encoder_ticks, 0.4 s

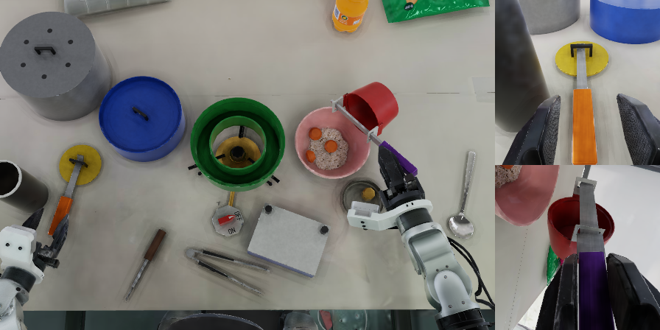R joints -18 -70 21 -7 -32 -4 -1, 368 -208 140, 90 36 -23, 11 31 94, 20. L joints 21 34 37 -4 -30 11 -40, 230 329 52, 92 -14 -36, -16 -99 -2, 39. Camera 93 -16 923, 29 3 -96, 10 -99 0
1838,1250,2291,1971,1682,2001,2041,20,2287,2437,2466,2000,1710,2170,1593,39

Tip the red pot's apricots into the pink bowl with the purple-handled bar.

1817,1235,2218,2014,1928,1962,2165,0,2287,2437,2466,2000,1710,2170,1593,40
